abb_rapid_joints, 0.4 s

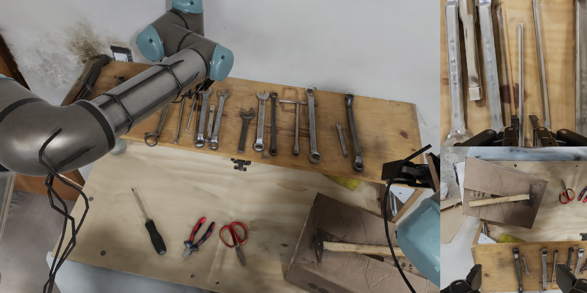R joints 45 -126 111 -94 -71 -41, 371 -364 554, 45 2 -89, 1 100 2, 87. L joints 67 -50 63 -102 -90 -26, 745 134 293, 0 0 -100, -5 100 0, 17. Camera -7 -104 1085, 58 12 -80, 21 -98 0
T_ROB_R: MoveAbsJ [45.3,-126.0,111.3,-94.2,-71.1,-40.7], vmax, fine, tool0;
T_ROB_R: g_MoveTo 87.4;
T_ROB_L: MoveAbsJ [67.2,-50.3,62.5,-101.9,-90.3,-25.8], vmax, fine, tool0;
T_ROB_L: g_MoveTo 17.4;

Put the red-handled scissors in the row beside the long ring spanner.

T_ROB_L: MoveAbsJ [64.7,-56.9,64.1,-97.3,-90.0,-28.6], vmax, fine, tool0;
T_ROB_L: g_MoveTo 46.8;
